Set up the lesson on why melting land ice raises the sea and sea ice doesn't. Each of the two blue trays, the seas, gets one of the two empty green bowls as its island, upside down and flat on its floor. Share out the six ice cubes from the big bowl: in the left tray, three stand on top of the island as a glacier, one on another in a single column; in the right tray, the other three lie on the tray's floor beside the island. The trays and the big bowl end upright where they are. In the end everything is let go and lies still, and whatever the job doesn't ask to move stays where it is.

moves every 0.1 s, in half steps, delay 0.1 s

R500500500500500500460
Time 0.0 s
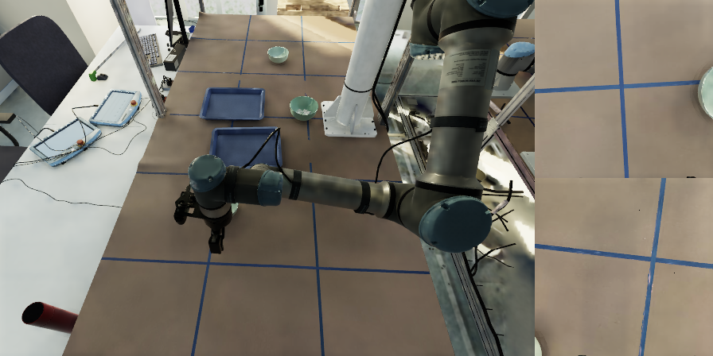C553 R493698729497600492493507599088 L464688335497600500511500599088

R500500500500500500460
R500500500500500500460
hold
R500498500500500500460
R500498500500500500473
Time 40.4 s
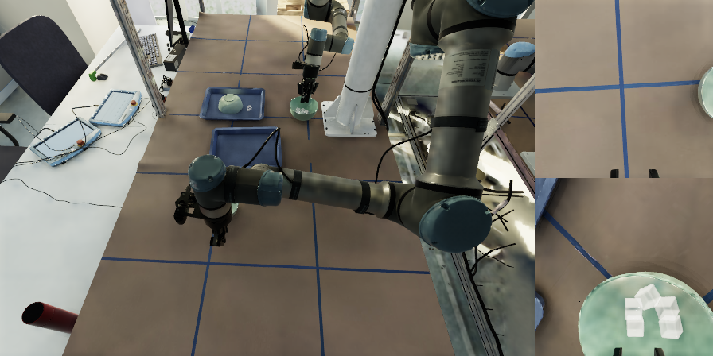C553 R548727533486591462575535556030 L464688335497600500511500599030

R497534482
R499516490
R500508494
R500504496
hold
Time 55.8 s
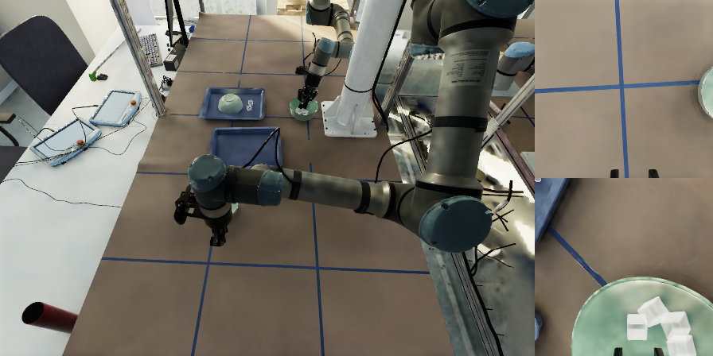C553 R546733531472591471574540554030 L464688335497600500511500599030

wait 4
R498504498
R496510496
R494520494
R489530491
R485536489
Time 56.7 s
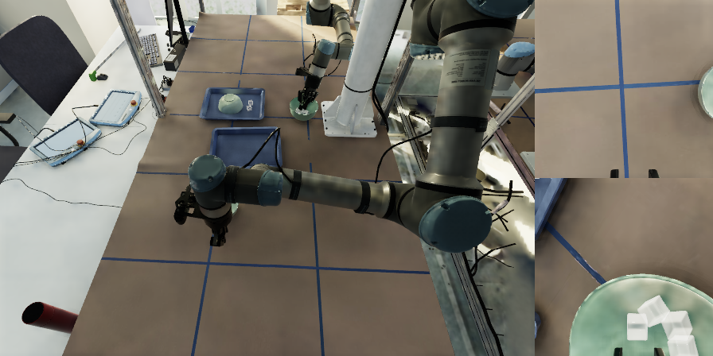C553 R546734530471591471574540554030 L464688335497600500511500599030

R487536489
R487532491
R490530493
R490526493
R490524495
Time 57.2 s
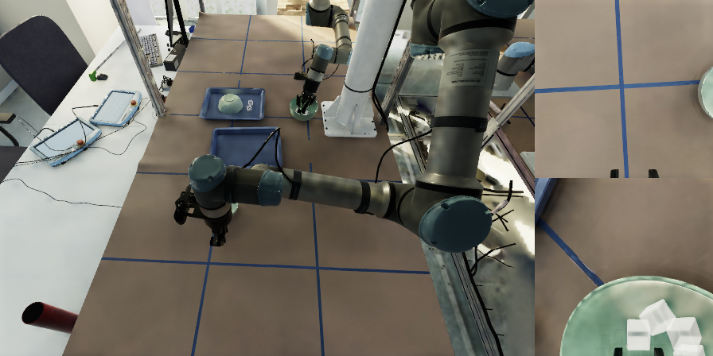C553 R544739529471591471574540554030 L464688335497600500511500599030

R492520495
R492516496
R494512496
R492510502
R491508509
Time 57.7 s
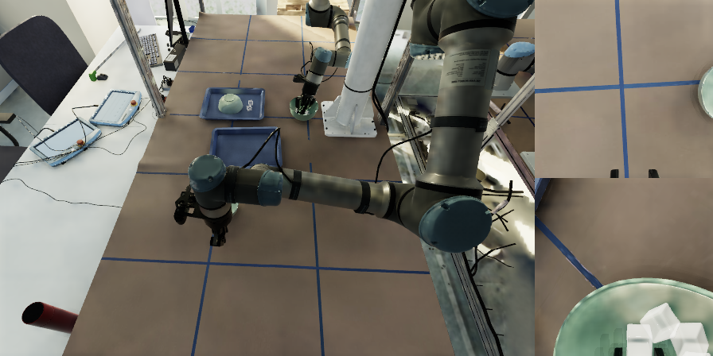C553 R543742528471591471574540554030 L464688335497600500511500599030

R491506509
R493506508
R495506508500500500470
R496504506500500500470
R498504504500500500470
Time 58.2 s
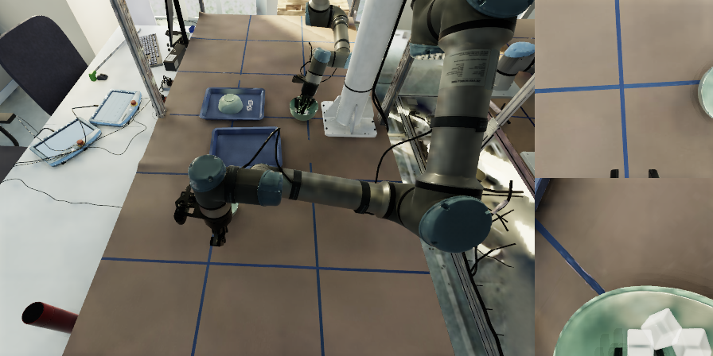C553 R543743528471591471574540554030 L464688335497600500511500599030

R498502504
R500492506500500500479
R505480510500500500479
R509470513500500500479
R513460513
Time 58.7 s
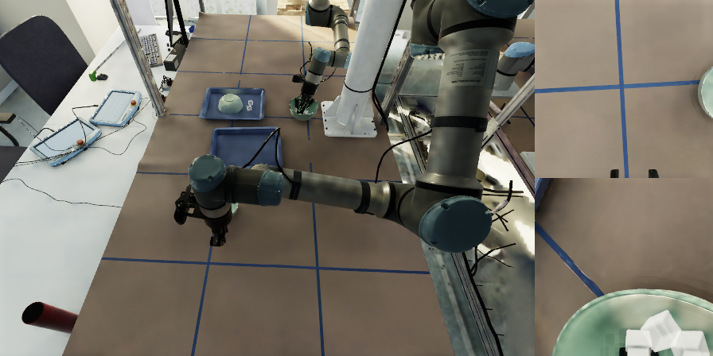C553 R542742529471591471574540554021 L464688335497600500511500599030

R507456510
R500454506
R492454504
R486452503
R482452501
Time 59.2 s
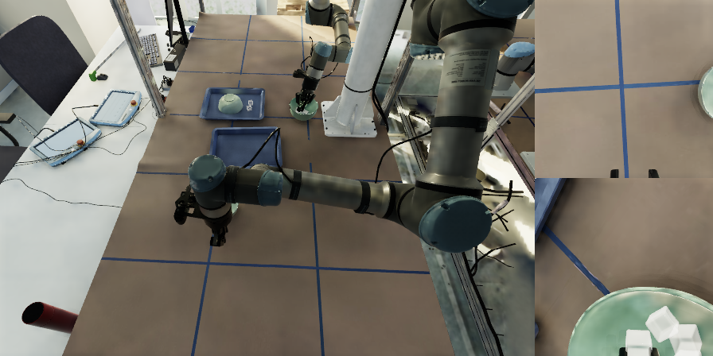C553 R543736531471591471574540554021 L464688335497600500511500599030

R480452501
R480452499
R480450499
R480450499
R480450499
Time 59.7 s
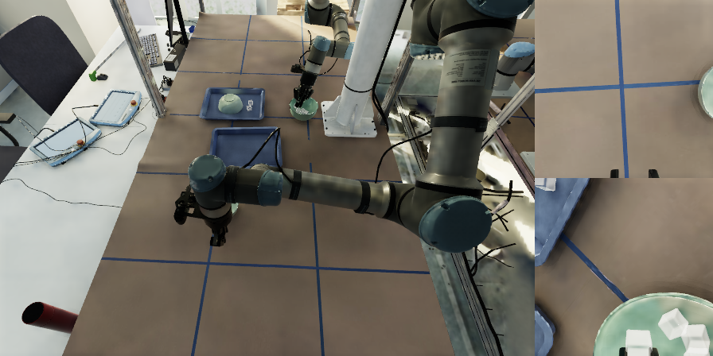C553 R540730531472591471574540554021 L464688335497600500511500599030

R480450499
R480450499
R480450499
R480450499
R484460499
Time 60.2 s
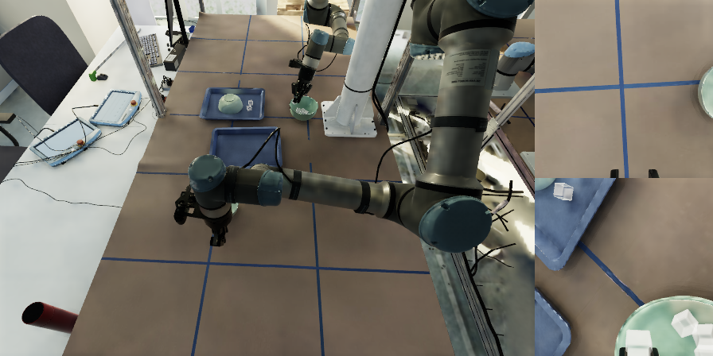C553 R537723532472591471574540554021 L464688335497600500511500599030

R484460499
R484460499
R488468499
R492476496
R496484496
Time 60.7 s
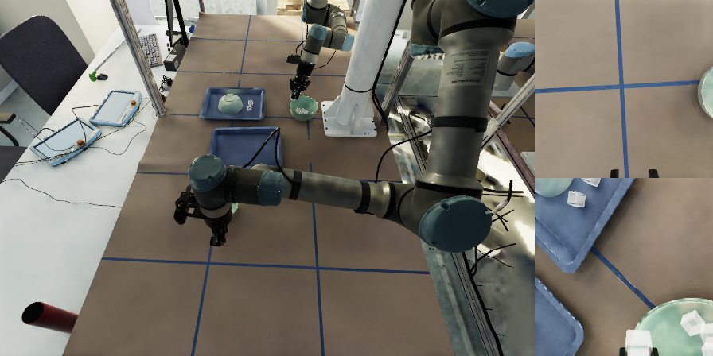C553 R535718532472591471574540554021 L464688335497600500511500599030

R498490496
R500492498
R500494498
R500494498
R500496498
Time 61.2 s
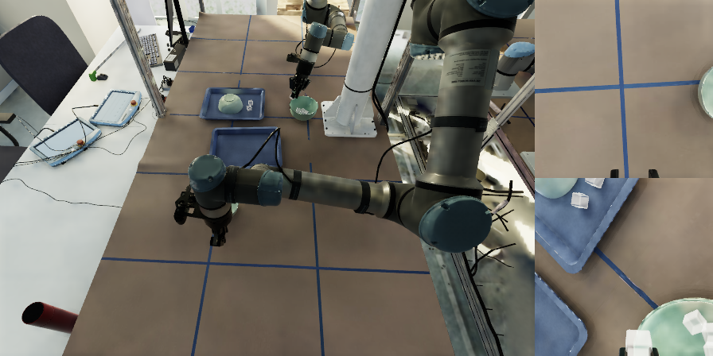C553 R534716532472591471574540554021 L464688335497600500511500599030

hold
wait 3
R490512499502502498490
R464536494505508490490
R421566491509516479490
R373594492512528467490
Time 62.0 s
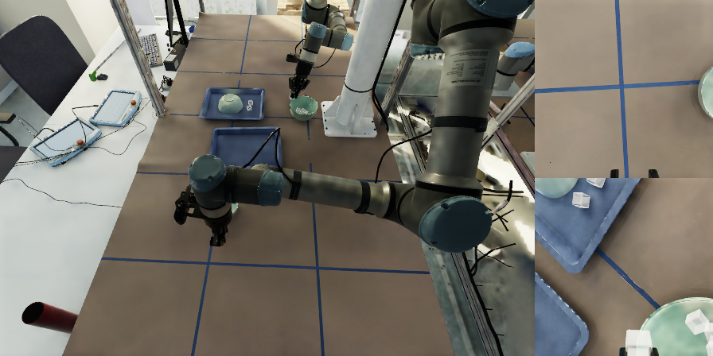C553 R533717531472592472575539553021 L464688335497600500511500599030

R323606497513538457490
R284600507511548449490
R259580519509554447490
R307552520505544458490
R311526528504542460490
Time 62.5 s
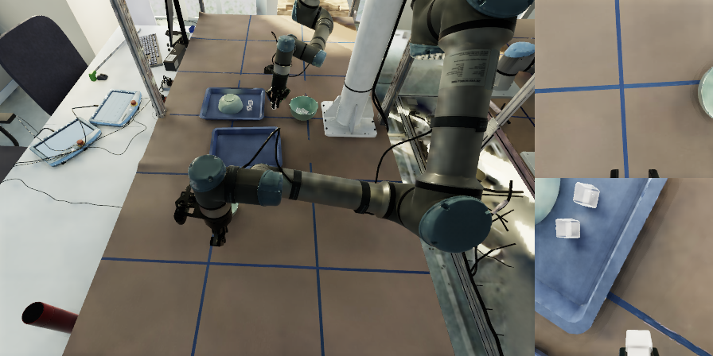C553 R507731531488598481590518540021 L464688335497600500511500599030

R334506530502538466490
R363496526500532472490
R403494520501524480490
R441494514499516488490
R468496508500510492490
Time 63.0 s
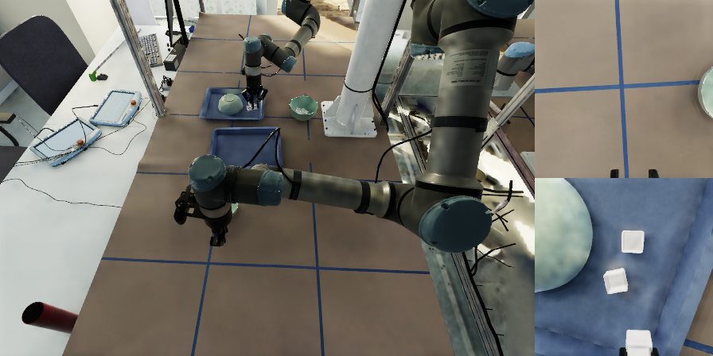C553 R484733535502599483597502523021 L464688335497600500511500599030

R484498503500506496490
R492500502
R496500500
hold
hold
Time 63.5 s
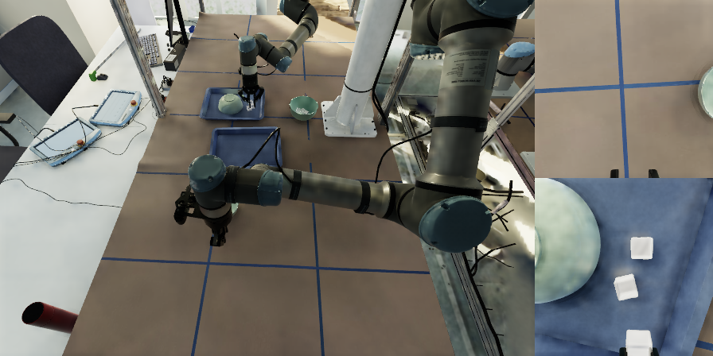C553 R482733535504599483598500519021 L464688335497600500511500599030

R500512500
R500524500
R500536500
R502544500
R504550498
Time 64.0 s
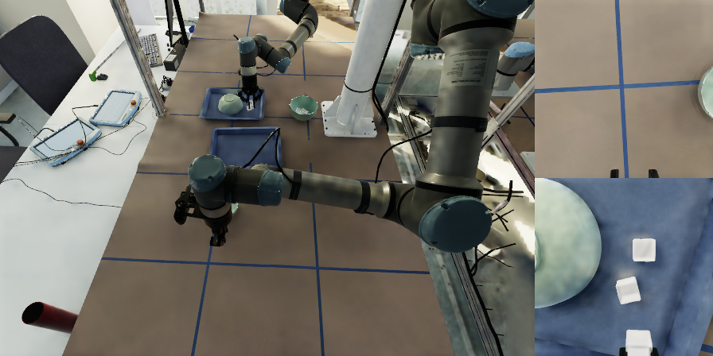C553 R481735536504598483598500519021 L464688335497600500511500599030

R504546498
R504542498
R504534498
R504526498
R506520498
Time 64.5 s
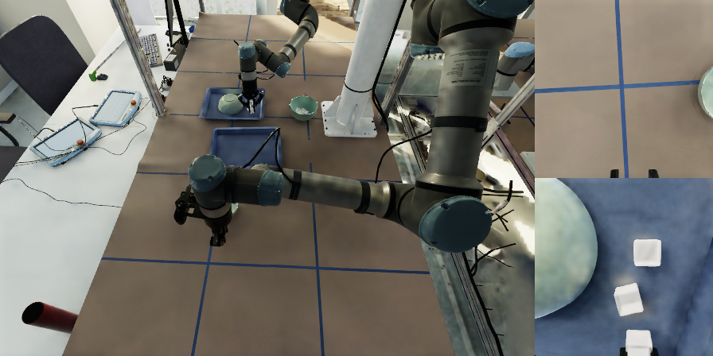C553 R481741536504598483598500519021 L464688335497600500511500599030

R506514498
R506510498500498500514
R504506498500498500509
R504504498500498500509
R504504498500498500509
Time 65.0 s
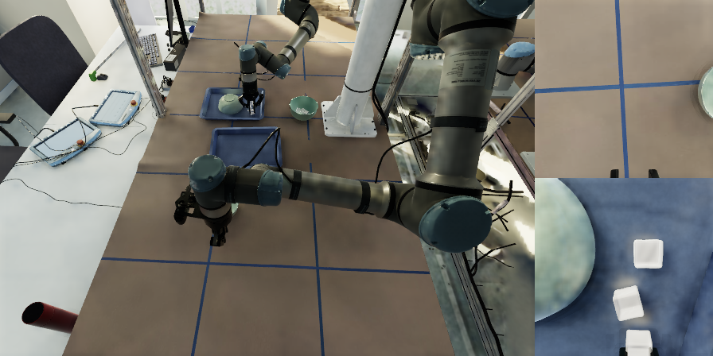C553 R481743536504598483598500519023 L464688335497600500511500599030

R504492500
R504478502
R502466504
R502458508
R499456512
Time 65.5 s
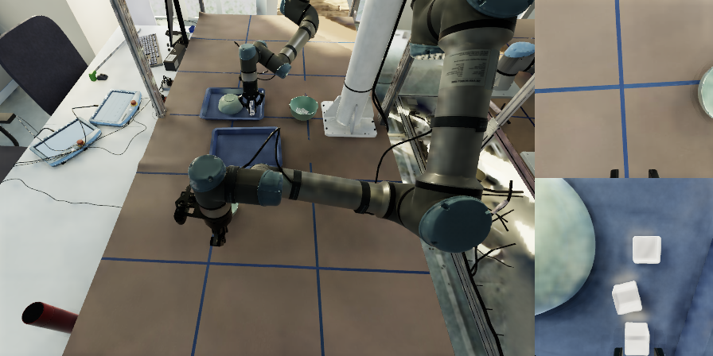C553 R481741535504598483598500520030 L464688335497600500511500599030

R497454514
R497452514
R497452514
R497452514
R499462512
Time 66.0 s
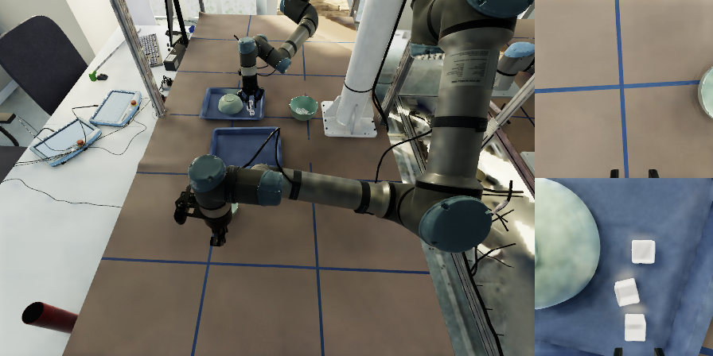C553 R481734536504598483598500520030 L464688335497600500511500599030

R499474510
R498486508
R498492506
R498496506
R498498506
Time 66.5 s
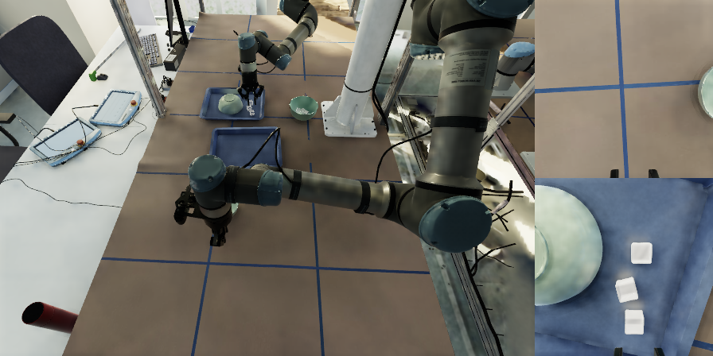C553 R481730537504598483598500520030 L464688335497600500511500599030

R498500504
hold
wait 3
R497502518
R488504571504500502500
R477502650506500504500
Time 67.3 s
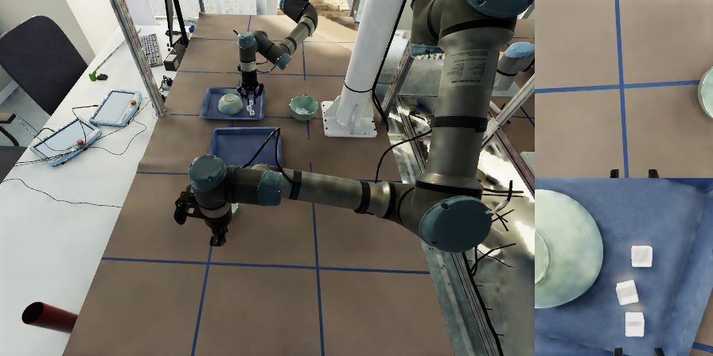C553 R481730538504599483598500520030 L464688335497600500511500599030

R473494740510498505500
R477494714510498503500
R485480777512498503500
R493482711510498503500
R507466774512500503500
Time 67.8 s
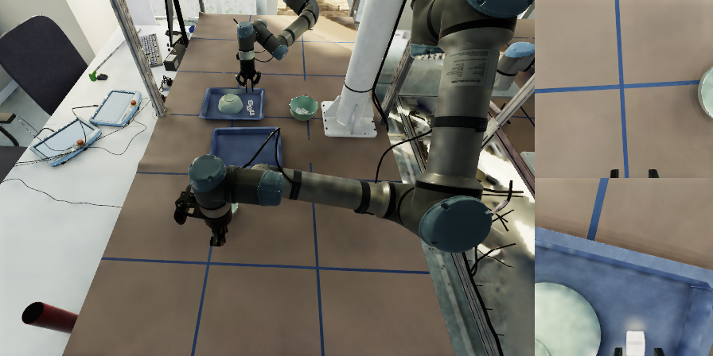C553 R477730568502599488598501520030 L464688335497600500511500599030

R509472710508500504500
R529452771510500503500
R527460709508500502500
R552440759510500501500
R546452698508500502500
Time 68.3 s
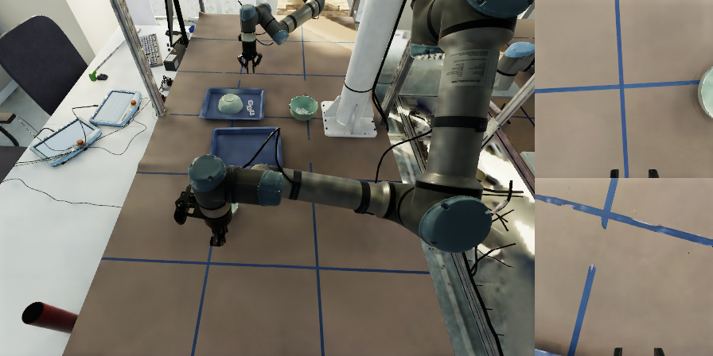C553 R479725604500600493598501521030 L464688335497600500511500599030

R571432734510500501500
R593418749510502499500
R580430699508502500500
R592424695506502500500
R590430665
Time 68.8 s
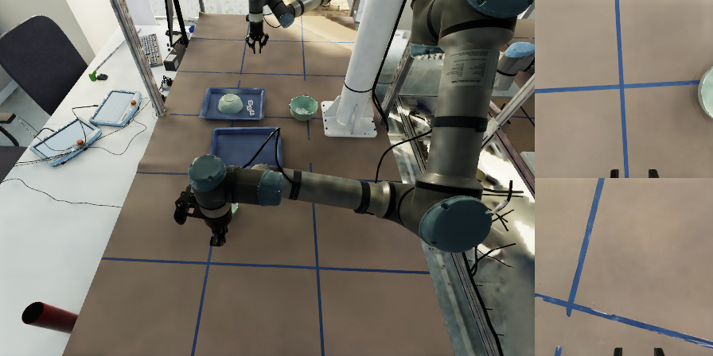C553 R489715639500600498598500520030 L464688335497600500511500599030

R578440631504500500500
R558456591
R535472554
R520484527
R509492511
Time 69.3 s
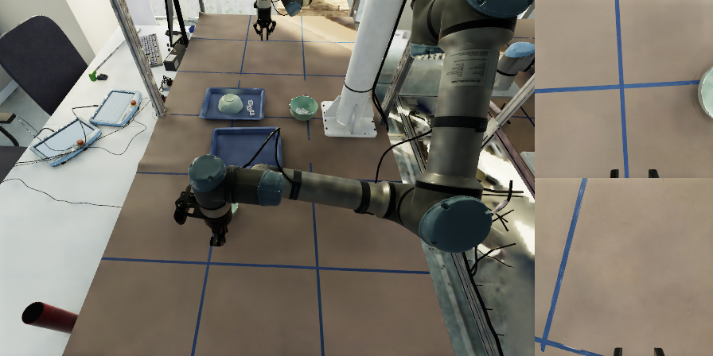C553 R499708657500600500598500520030 L464688335497600500511500599030

R504496504
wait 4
L494506500498502498500
L478524501492510493500
L454550507483522483500
L429580516474538472500
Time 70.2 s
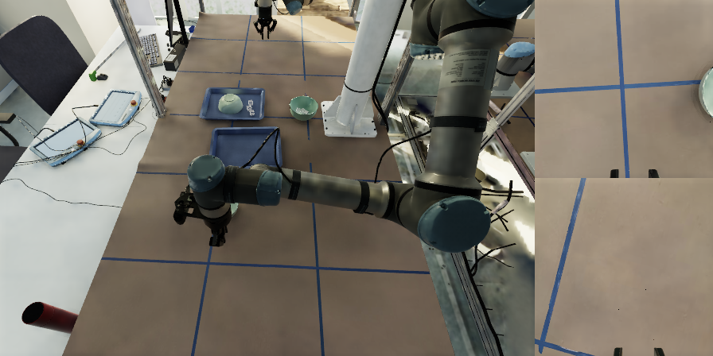C553 R500707658500600500598500520030 L463689335498600499512501599030

L410606532463554460500
L397626552457570447500
L393636581452582435500
L399636612449592425500
L413626644451598415500
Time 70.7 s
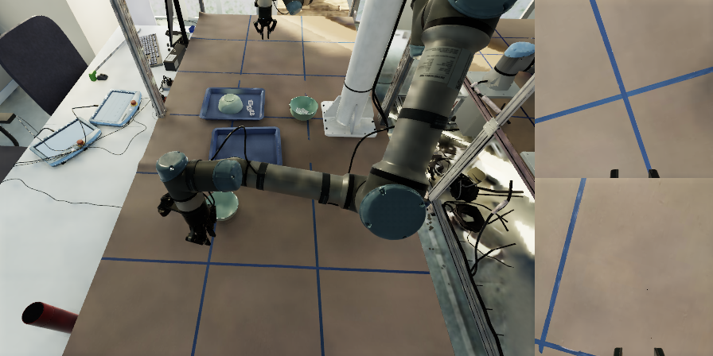C553 R500707658500600500598500520030 L452703339514597482536512592030

L432610670452600409500
L454590689456598407500
L474568696460592408500
L490546689467580414500
L500530666473566425500
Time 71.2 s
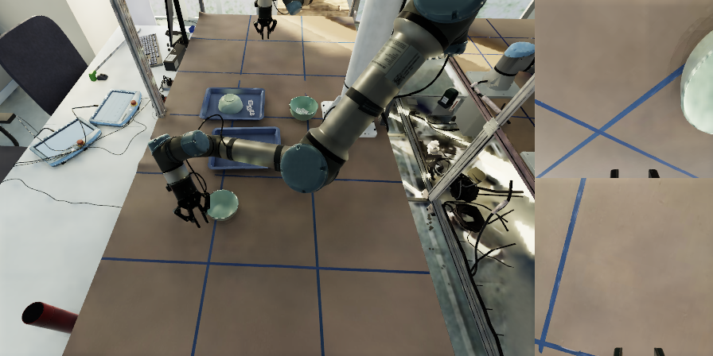C553 R500707658500600500598500520030 L440721364536574444583502556030

L504516630480548443500
L505508588488532463500
L505504552493518478500
L504502528495510488500
L503502514498504494500
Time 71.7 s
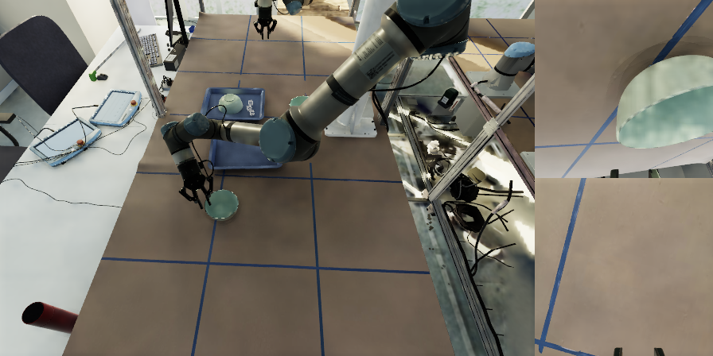C553 R500707658500600500598500520030 L440724382539557428592482535030

L500502508
L500500504
hold
hold
hold
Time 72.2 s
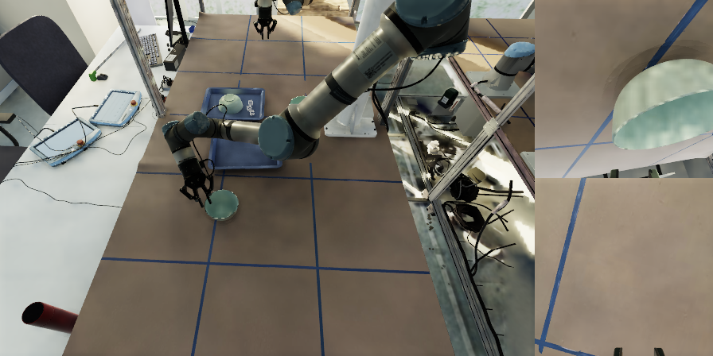C553 R500707658500600500598500520030 L440724383539556427592481534030

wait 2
L496512496
L494522492
L489534489
L489538489
L491542491
L496544494
L498546496
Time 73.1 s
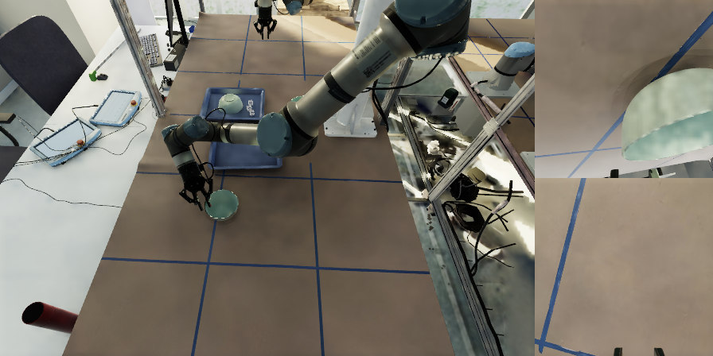C553 R500707658500600500598500520030 L439728382539556427592481534030

L500540498
L500534500
L500526500
L500518502
L500512502500500500470
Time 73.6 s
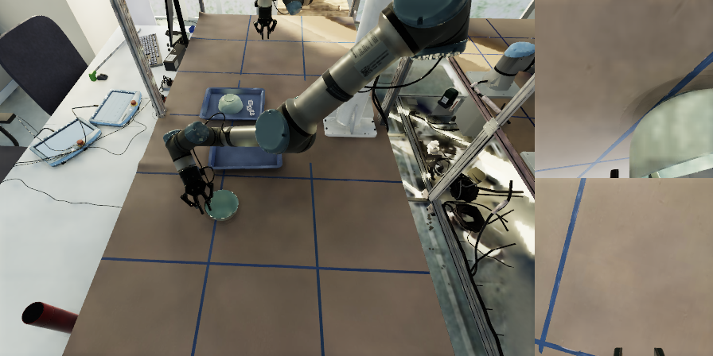C553 R500707658500600500598500520030 L439734381539556427592481534030

L500508502500500500470
L500504500500500500470
hold
L500502500500500500480
L500500500500500500494
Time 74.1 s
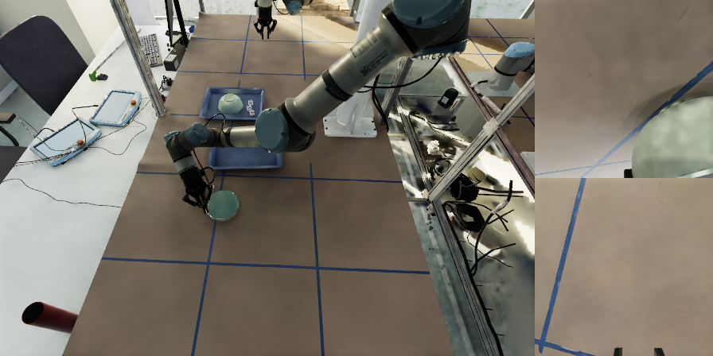C553 R500707658500600500598500520030 L439735381539556427592481534006

L500488500500500500494
L500476500500500502494
L500464500
L500458496
L500454498505498516494
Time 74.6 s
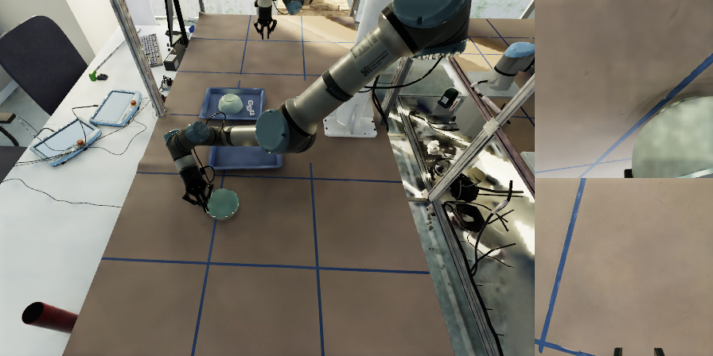C553 R500707658500600500598500520030 L439734382539556427592481534006

L500454502510496529494
L500454506515494543494
L502454508519492553494
L503452510522492557494
L503452510522492561494
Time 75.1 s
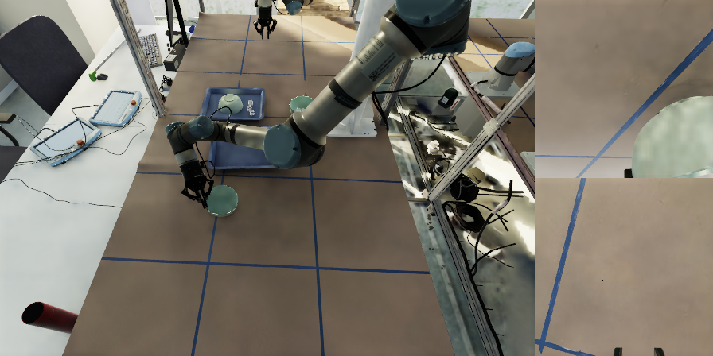C553 R500707658500600500598500520030 L439727383530565431594494535006

L503452510522492561494
L503452510522492563494
L503452512522492563494
L503450512522492563494
L503450512522492563494
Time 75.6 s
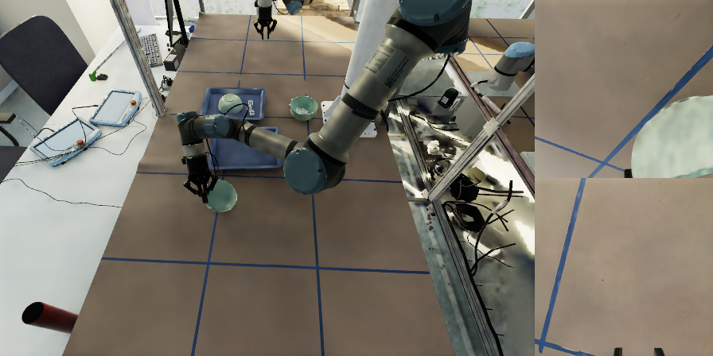C553 R500707658500600500598500520030 L439721385510579440590519539006

L503450512522490563494
L503450512522490563494
L503450512522490563494
L503452514522492561494
L503452514522492561494
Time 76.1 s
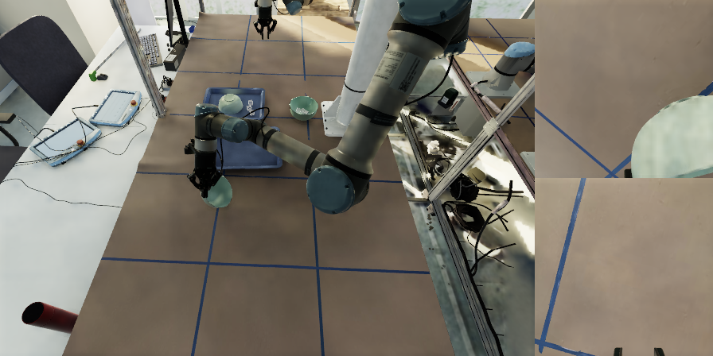C553 R500707658500600500598500520030 L439714387485585449578542546006

L503452514522492561494
L503450514522492563494
L503450514522492563494
L503450516522492563494
L503450516522492563494
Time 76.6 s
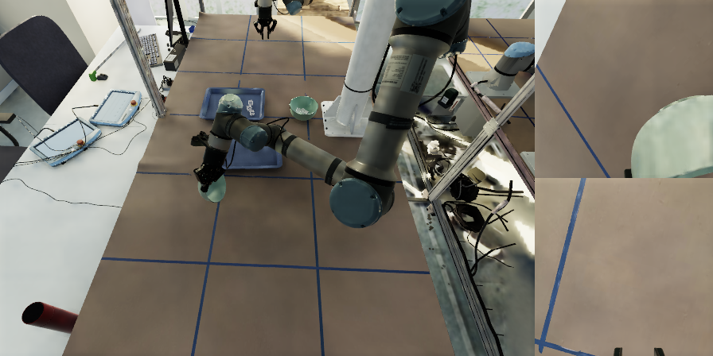C553 R500707658500600500598500520030 L439707389460581457560558555006

L503450516522492563494
L503460512517494547494
L502472508512496533494
L502482504507498520494
L502490500505500510494
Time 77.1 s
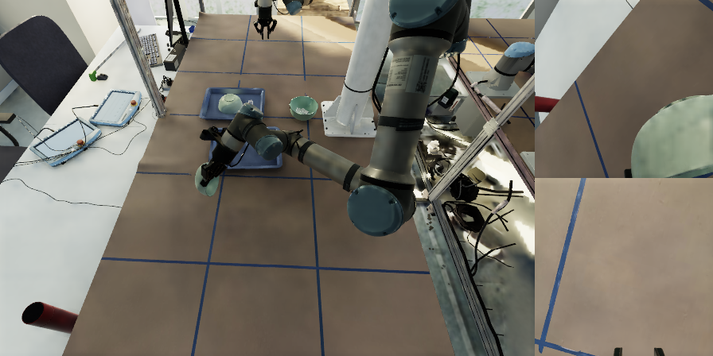C553 R500707658500600500598500520030 L439701392441571462541567562006

L502494500
L502496498
hold
L500500502
L500506508498494504494
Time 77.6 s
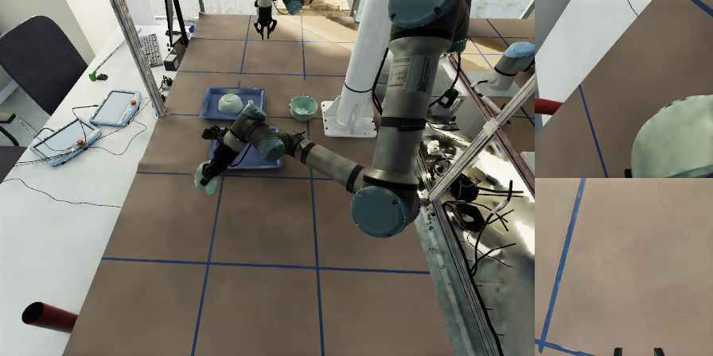C553 R500707658500600500598500520030 L440700392438570464538567564006

L501514520498490508494
L504524536497484516494
L507532554497478522494
L510540569498476530494
L518542589498474538494
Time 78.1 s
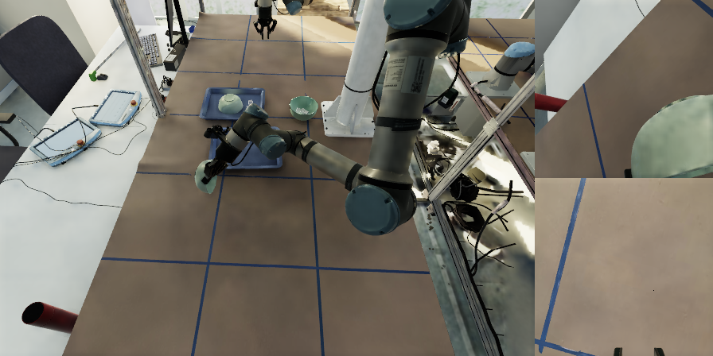C553 R500707658500600500598500520030 L440703395436566460530569565006

L525544609501476546494
L534542628503478552494
L545538648506484558494
L554534663510490562494
L565528678512498561494
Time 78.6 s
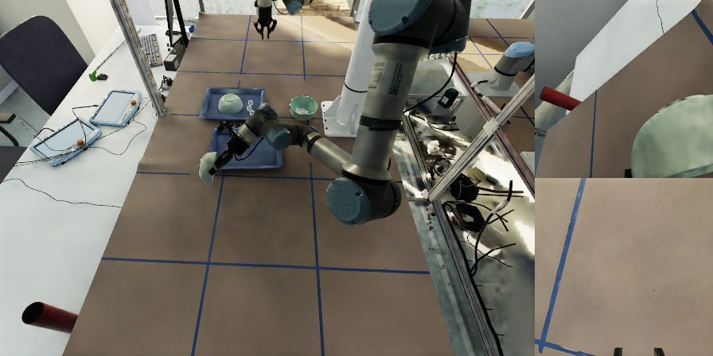C553 R500707658500600500598500520030 L444709412428550452505573568006

L574522688516506561494
L582516691518512559494
L586512689521516555494
L587510679521520549494
L582506661521520541494
